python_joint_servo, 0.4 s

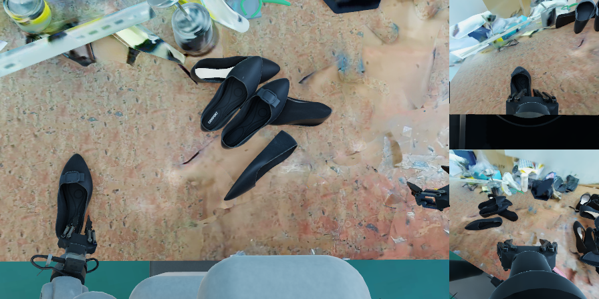R joints 24 -39 -76 123 57 -32 -30, 290 -439 261, 51 24 -82, 40 -92 -2, 89. L joints 117 -73 -48 -113 5 14 9, 219 388 41, 70 9 -71, -20 -92 -32, 25. Camera 118 15 1388, 20 0 -98, -1 -100 0
right.servo_j([0.423, -0.681, -1.327, 2.153, 0.989, -0.564, -0.528])
right.gripper.move(0.089)
left.servo_j([2.040, -1.282, -0.846, -1.971, 0.092, 0.240, 0.164])
left.gripper.move(0.025)

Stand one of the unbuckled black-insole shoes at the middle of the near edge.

left.servo_j([2.218, -1.267, -0.929, -2.164, 0.009, 0.283, 0.162])
left.gripper.move(0.044)
